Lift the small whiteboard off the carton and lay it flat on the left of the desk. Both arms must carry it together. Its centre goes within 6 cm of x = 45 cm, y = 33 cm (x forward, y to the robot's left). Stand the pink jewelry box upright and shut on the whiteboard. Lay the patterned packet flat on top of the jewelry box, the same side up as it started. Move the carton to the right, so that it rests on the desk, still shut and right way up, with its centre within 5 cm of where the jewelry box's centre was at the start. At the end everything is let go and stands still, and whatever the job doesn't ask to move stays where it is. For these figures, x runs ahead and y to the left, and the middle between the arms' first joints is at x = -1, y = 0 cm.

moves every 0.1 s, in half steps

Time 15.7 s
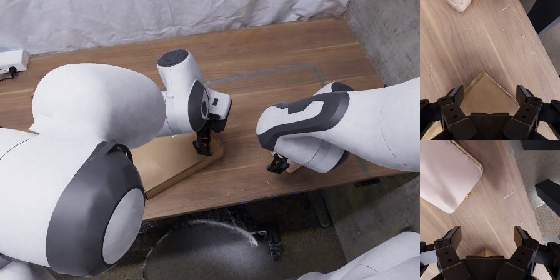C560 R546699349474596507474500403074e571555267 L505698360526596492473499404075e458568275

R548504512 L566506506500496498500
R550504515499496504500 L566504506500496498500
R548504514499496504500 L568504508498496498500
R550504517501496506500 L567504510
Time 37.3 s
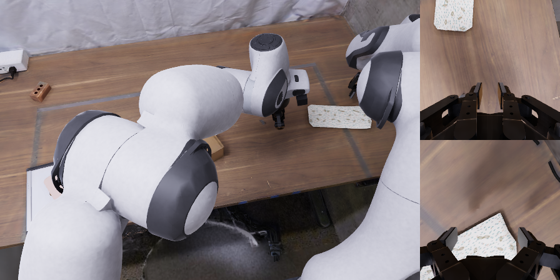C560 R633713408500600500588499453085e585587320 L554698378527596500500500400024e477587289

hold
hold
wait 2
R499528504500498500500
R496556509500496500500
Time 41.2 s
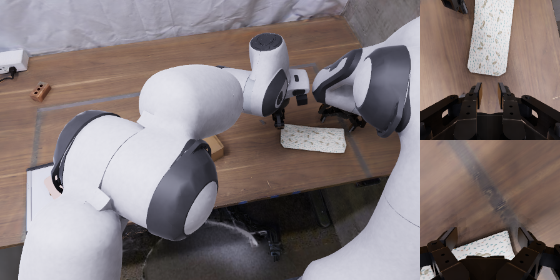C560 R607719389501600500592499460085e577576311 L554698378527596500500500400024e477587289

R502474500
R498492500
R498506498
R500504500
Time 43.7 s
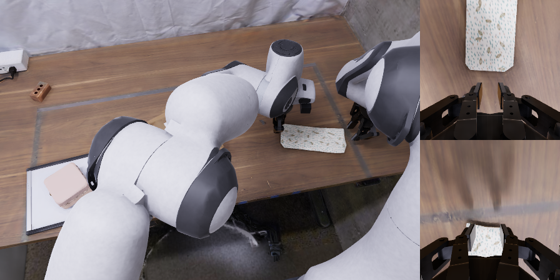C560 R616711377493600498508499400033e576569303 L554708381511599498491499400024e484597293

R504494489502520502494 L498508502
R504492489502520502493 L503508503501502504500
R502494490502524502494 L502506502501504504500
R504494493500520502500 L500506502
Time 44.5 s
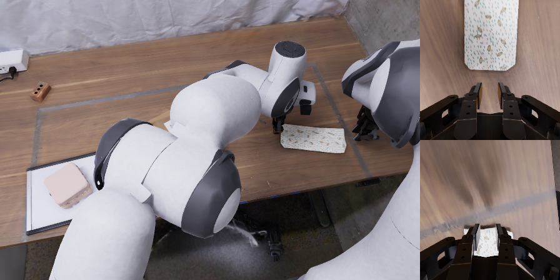C560 R617710375492600500489499401024e576568301 L554710381508600498489499401024e485599293

hold
hold
hold
R500514500 L500514500
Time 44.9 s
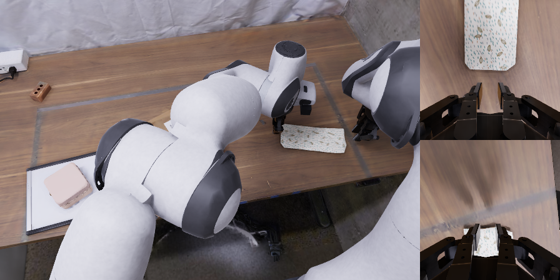C560 R617710375491600500489499401024e576568302 L554710381508600498489499401024e485600293

R500532500 L502532500
R502544502 L502544500
R503546505 L503544503
R501528506 L502526502
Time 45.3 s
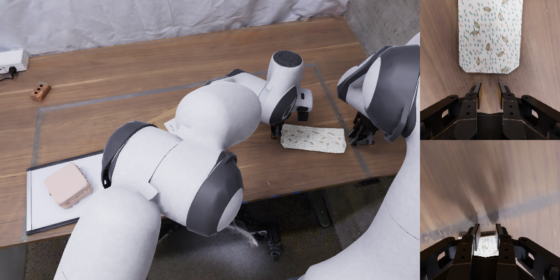C560 R617717374491600499489498401024e577572306 L554718381508600498489499401024e486603295

R502518502 L502514502
R500510502 L504508501
R497510503 L506510501
R491510504 L510510502
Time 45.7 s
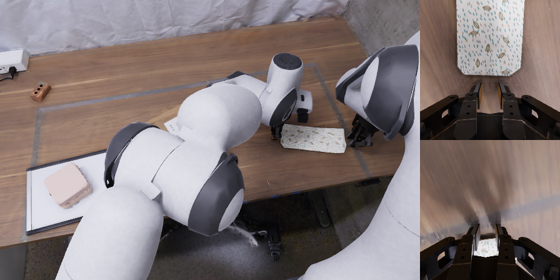C560 R616719374491600500489499401024e577573307 L555720381508600498489499401024e487605295

R487508505 L514508501
R483506504 L518502500
R481504502 L521500498
R481504502 L518500500
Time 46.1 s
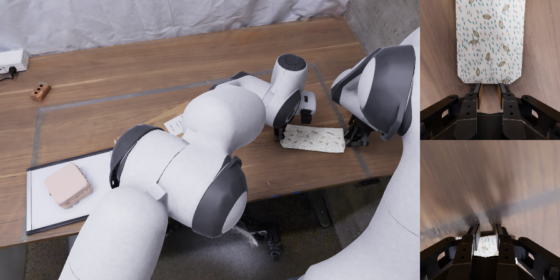C560 R614720375492600500489499401024e576573308 L557720381507600498489499401024e488606295

R477504501 L523498499
R475498501 L525494497
R473494500 L528490496
R473454500 L528450496
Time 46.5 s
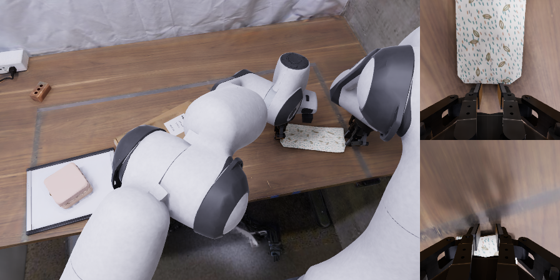C560 R615718375493600501489500401024e576572306 L557719381506600498489499401024e488606295

R471418502 L528412496
R469434500 L524426493
R468480495 L525474489
R472520496 L529518490
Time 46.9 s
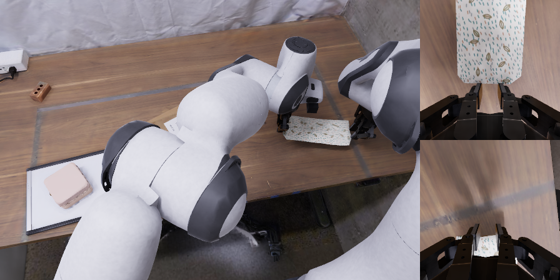C560 R614708375493600500489499401024e575566299 L557709381505600498489498401024e487601293

R473512502 L530510494
R472498506 L528490496
R471498504 L528490496
R471502502 L528496494
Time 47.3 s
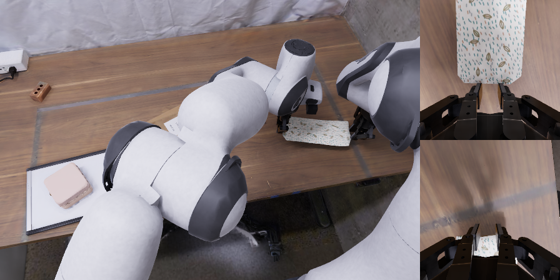C560 R614709375493600500489500401024e575567299 L557709381506600498489499401024e487600293

R471502502 L528496494
R471502502 L528496494
R446494497 L501488488
R419486489 L476482480
R401480485 L456476476
R405480484 L462476476501500494500
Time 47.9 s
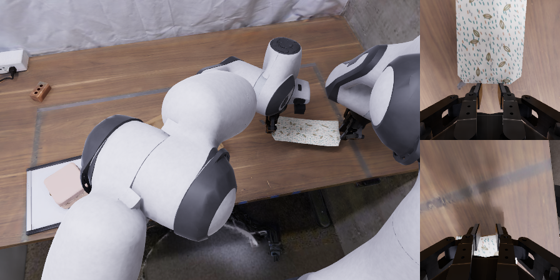C560 R603706373492600500489500401024e573564295 L546706379505600498489499401024e482593291

R414484484 L470480475501500494500
R412484483 L469482475501500494500
R410484483 L464482476501500494500
R410486483 L464484476501498494500
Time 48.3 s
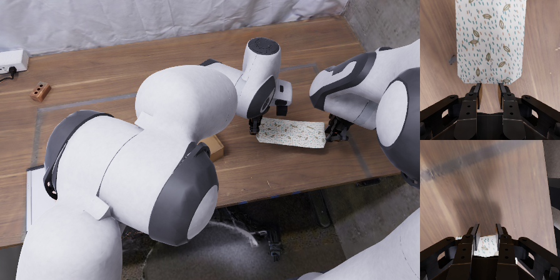C560 R590702370492600500489499401024e571560288 L533703376505600498489499401024e476584287

R411488485 L466486476501498494500
R409488485 L466486476501500494500
R409488485 L466488478499500494500
R410488483 L466488478499500494500
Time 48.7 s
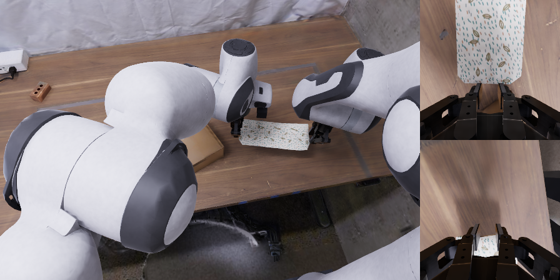C560 R577700367492600500489499401024e569558282 L519701372505600498489498401024e470577283

R412490483 L468490479501500494500
R410492483 L466490476
R412494483 L466492476
R409494485 L466494478
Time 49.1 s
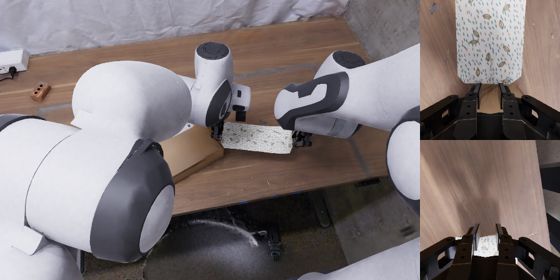C560 R564699363492600500489499401024e568557278 L507700369505600498489499401024e465572279

R411496485 L465496480
R411496485 L468496479
R411496485 L468496479
R409494485 L466496478
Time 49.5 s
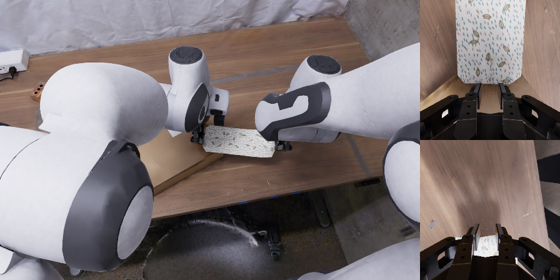C560 R549699360492600499489498401024e566556276 L492699366506600498489499401024e459568275

R409494485 L465496480
R409494485 L465498480
R411496485 L467498481
R411496485 L467498481
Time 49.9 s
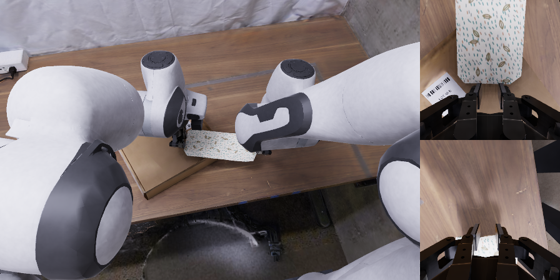C560 R535699356492600499489498401024e563556275 L478699362506600498489499401024e455565272

R411496487 L467498481
R409496487 L465498480
R408496489 L465498480
R408496489 L465498480
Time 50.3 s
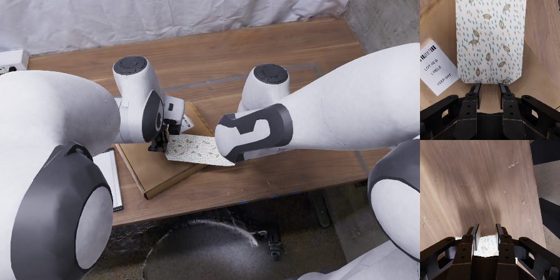C560 R522699353492600499489498401024e560557275 L464699359506600499489499401024e451563269

R410496489 L465498482
R408496489 L465498482
R408496489 L465498482
R408496489 L465498480
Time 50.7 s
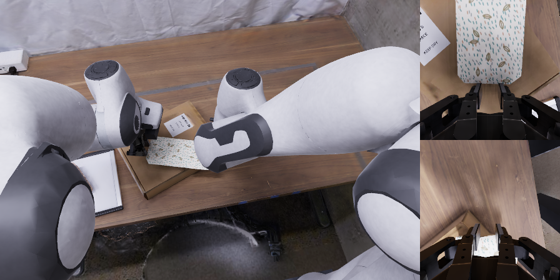C560 R508699349492600499489498401024e556557276 L450699355506600499489499401024e447562266

R408496489 L465500480
R408496489 L465500482
R406494488 L465500482
R408494489 L465500482
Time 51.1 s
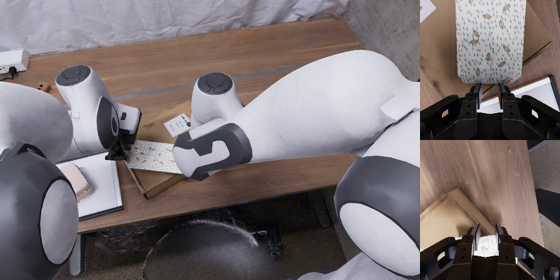C560 R494699346493600499489498401024e552559277 L437699352506600499489500401024e444561264

R406494488 L465500482
R406496488 L463500482
R406496488 L463500482
R407496486 L465500480
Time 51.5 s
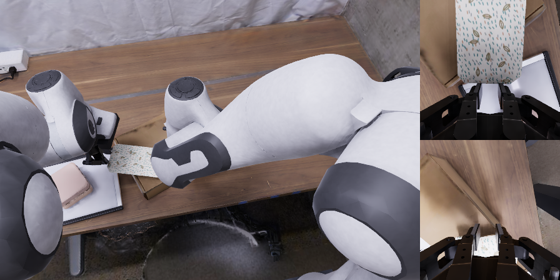C560 R480699343493600499489498401024e546561279 L423699349506600499489500401024e441561263

R409494487 L465500482
R406494488 L463500482
R406494488 L463500482
R406496488 L463502482
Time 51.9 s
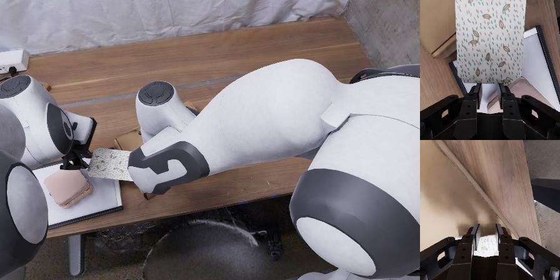C560 R467698339493600499489498401024e541563280 L409699345506600500490500401024e438561262

R406496488 L464504484
R406496488 L463504484
R406496488 L463504484
R406496488 L464504484
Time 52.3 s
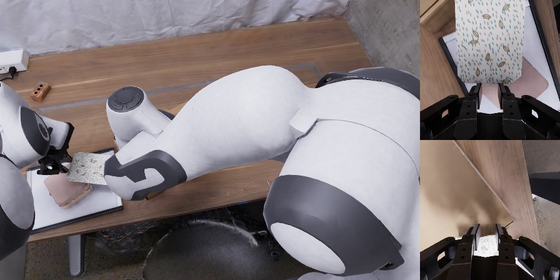C560 R453699336493600499489498401024e534566282 L396699342506600500490501401024e434561262

R406496488 L464504484
R406494488 L463504484
R405494486 L463504484497500495500
R405494486 L463506484497500495500
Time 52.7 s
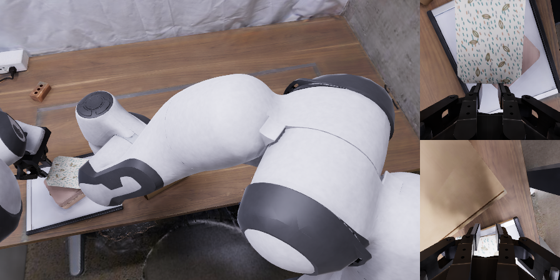C560 R439698333494600499489498401024e528571282 L382699338505600500490500401024e431563263

R406496488 L464506486497500495500
R414496490 L472506488497500493500
R434496494503500505500 L491504492497502493500
R444500496503500505500 L499510494497502493500
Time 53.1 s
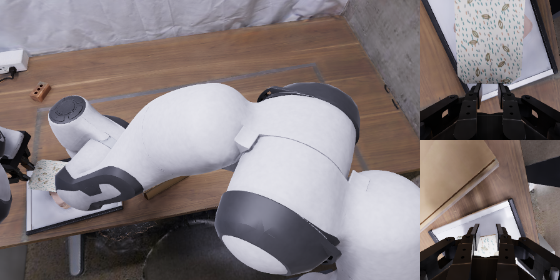C560 R429699330494600499490499401024e522575283 L371699336506600500489500401024e427564265

R446504497503502507500 L503514495
R444506496503502507500 L501518494
R448504495501502506500 L505514495
R459500499501500506500 L517510497
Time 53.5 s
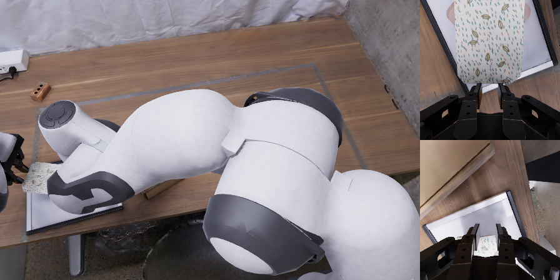C560 R424701329494600499489499401024e519578284 L367701335506600499489500401024e425566267

R467502501503500507500 L525512499
R471508500503500507500 L529518500
R471510500503502507500 L529520500
R471508500503502507500 L529518500
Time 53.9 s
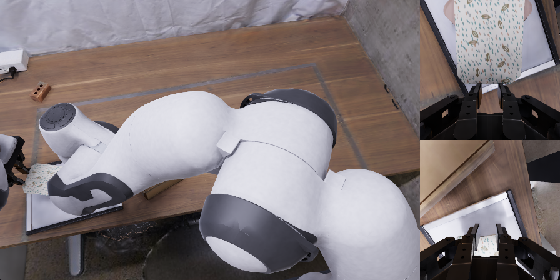C560 R424703329495600499489499401024e518579284 L366703335506600499489500401024e424567268

R471504502503500507500 L529514500
R471502502503500507500 L529514500
R471504502503500507500 L529514500
R471500502503500507500 L528512502
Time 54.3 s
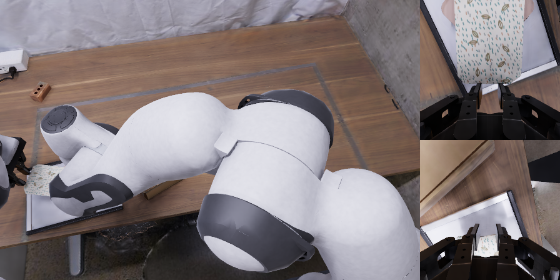C560 R424704329495600499490499401024e518579284 L366704335506600499489500401024e424567269

R471496502503500507500 L528508502
R471494502503502507500 L529506500
R471494502501502506500 L529506500
R473494502501500506500e498506510 L529506500
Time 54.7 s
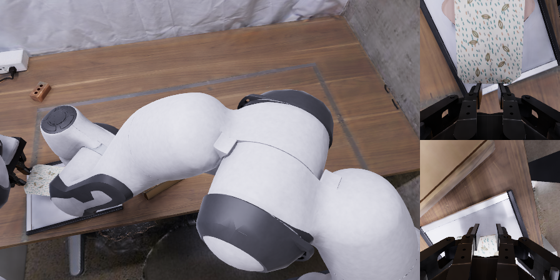C560 R424704329495600499489499401024e518580284 L366705335506600499489500401024e424567269

R473494502503500507500 L529506500
R471496502502500509500 L529506500
R472496498502502509500 L529506500
R472496498501502506500 L529506498
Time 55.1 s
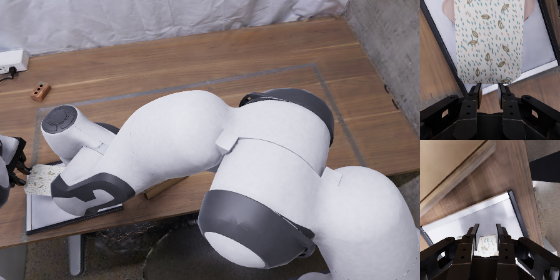C560 R424704330495600500489499401024e518580285 L366705335506600500489500401024e424567269

R471494500501502506500 L529506500
R471494500501500506500 L529506500
R471496500502500509500 L529506500
R471496500502500509500 L529506498
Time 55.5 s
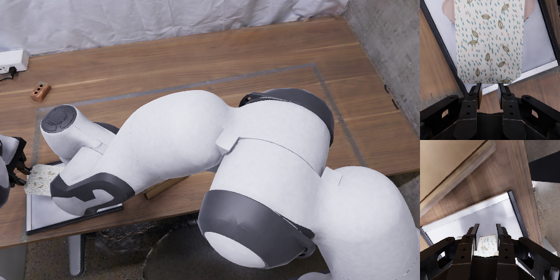C560 R424704329495600500489499401024e518580285 L366705335506600500489500401024e424567269

R480496500501500506500 L520504500
R488496498501500506500 L514500501
R495498497501502506500 L508500502
R503500497 L500500502
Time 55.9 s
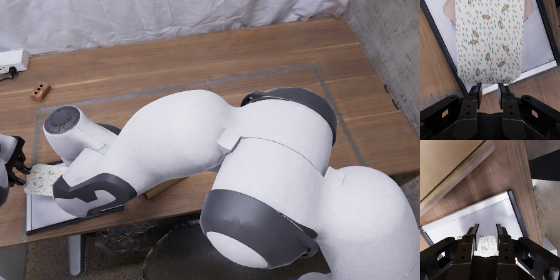C560 R424704329493600500489499401024e519579285 L366704335507600499489500401024e423567269

R513496497 L489500504
R521492496 L478494506
R530468504 L496472509
R532450511 L518452512
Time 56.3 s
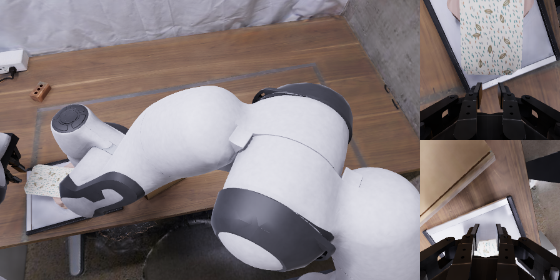C560 R428700330492600500489499401024e523575284 L365701336508600499489500401024e423567268

R543448517500500502506 L539448517500502500506
R554462518500502502506 L543460517498502500506
R559488521500502502509 L547486518498502500509
R561496523500502502505 L550496525
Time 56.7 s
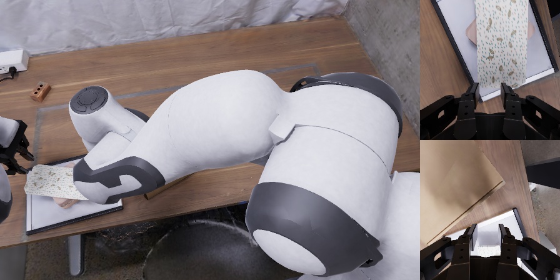C560 R439693334491600500488499401033e531569282 L374694341509600499487500401033e428564265

R562502525500502502508 L552500525500502500507
R562502524 L548502523
R562502524502502502508 L548504523498502500508
R560502525502502502505 L550504523498502500505
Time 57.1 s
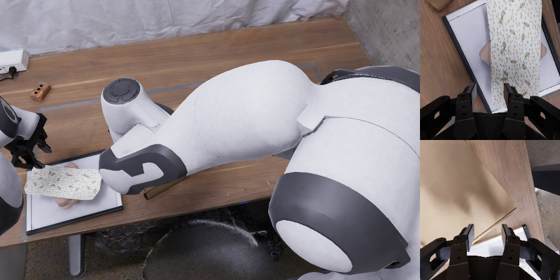C560 R453694340490600501486499401042e537565282 L384694346510600498486499401042e430564265

R562504525500502502507 L550504525500502498508
R560504525 L548506525
R560504525500502502507 L548506525500500500507
R561504523502502502505 L552506525498502500500
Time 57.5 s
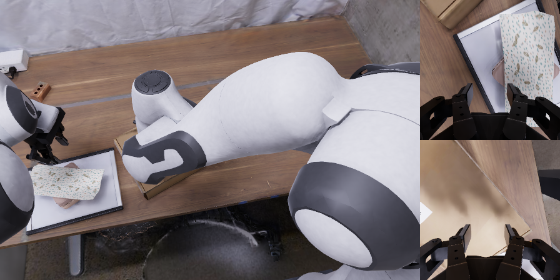C560 R464694345490599500485499401048e542563281 L393695350511599498485500401049e432564266

R562506524502502502508 L552506525498502500507
R562506525502502502505 L546508524
R560504525500502502507 L546508526500502500507
R560504525 L549508529
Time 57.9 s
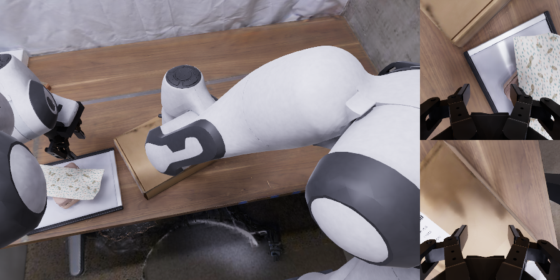C560 R479696351488599501483499401059e547561281 L405696356511599498483499401059e435564269

R560504525500502502508 L551508527500502498508
R560506525502502502505 L549506527498502498505
R560506525502502502508 L548506526498502498507
R561504523 L549506527
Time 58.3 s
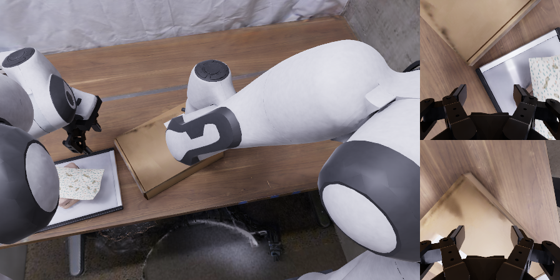C560 R490697355488599501482499402065e550560281 L414697361512599497481499402067e437565271

R554504524500502502513 L546506524500502500512
R547504520500502500509 L539506520500502500509
R536504516502502500508 L527506516500500500507
R519502508 L514504509
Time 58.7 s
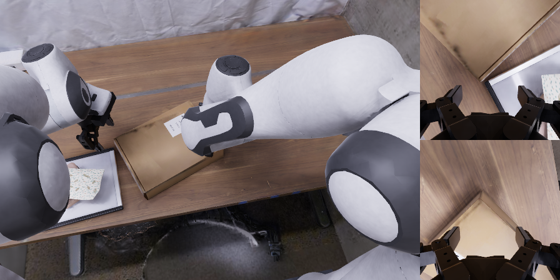C560 R501698360487599502480499402078e553560282 L423698365512599497480499402079e439566273

R515500505 L512504509
R515500505 L514502509
R521502508 L518504510
R519502508 L514504509
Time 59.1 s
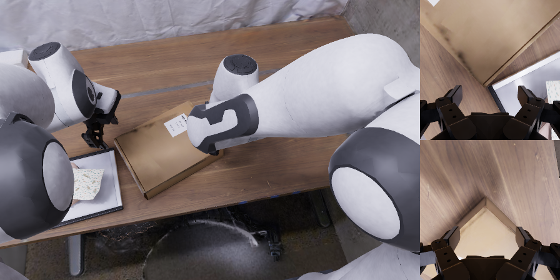C560 R505698361487599502480499402078e554560282 L426698366512599497480499402079e439567274

R511502506 L510504508500502500500
R511500506 L510502508
R513500507 L513502507
R513502505 L511502506
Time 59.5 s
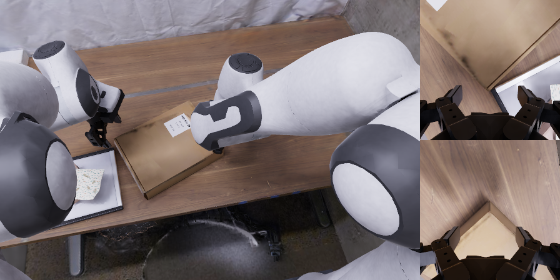C560 R507698363487599502480500402078e554560282 L428698367513599497479500402079e440567275

R506502501 L505504503
L502502502
hold
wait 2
R500522502500502502500 L501526506
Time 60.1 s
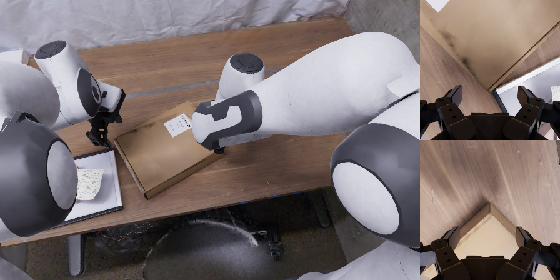C560 R507698363487599502480499402078e554560282 L429698368513599497480500402078e440567275

R501546504 L502548511500502500500
R503566505 L502566511
R499564504 L501562506
R495532503 L500530502
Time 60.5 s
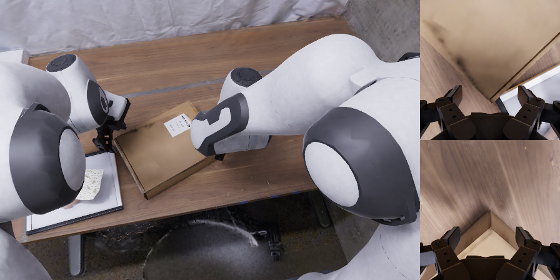C560 R508710363486599502479499402078e550564290 L429710369512599497479499402078e438573282

R498516502 L502516502
R502512502 L502510502
R500514500500502500480 L502512500500502498480
R498512502500502500480 L502512500500502500480
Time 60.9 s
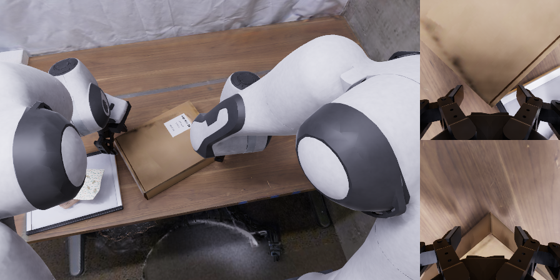C560 R508712363486599502478499402070e549565292 L429713369513599497478499402071e438574283

R491504502500500500467 L508502502500500500467
R489500504500500500476 L510500502500500500476
R485500501500500500486 L514500501500500500484
R475500503500500500495 L527502498498500498493
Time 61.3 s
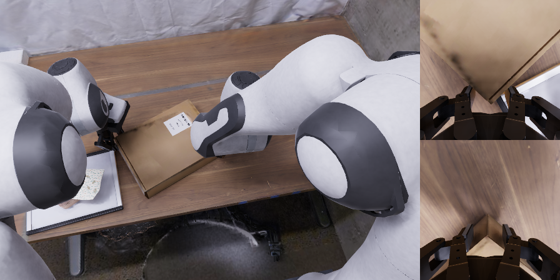C560 R508712363487599502478499402042e549565292 L427713369511599497478500402042e438574284

R469496502 L538500496
R467492503 L540498496
R467470501 L538478496
R465450501 L538456496
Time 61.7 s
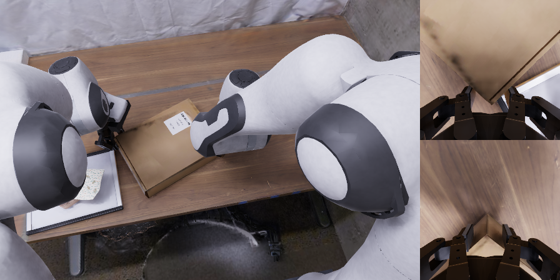C560 R508710364488599502478499403042e549565291 L428710369511599497478500402042e438574283

R465456499 L538462494
R468480497 L538488494
R467502499 L540510494
R467498501 L537506498
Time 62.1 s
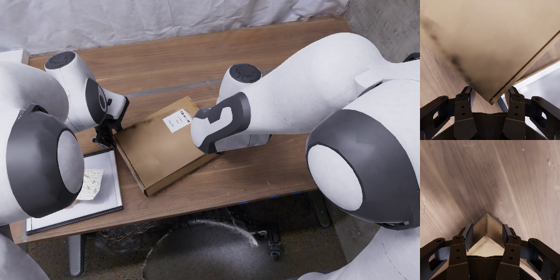C560 R508707363488599501478498403042e550563289 L428707369511599497478499402042e439572281

R465492503 L537498500
R467492501 L537498498
R467492501 L537500498
R467492501 L537500498
R496492501 L566500496
R524492501 L595500494
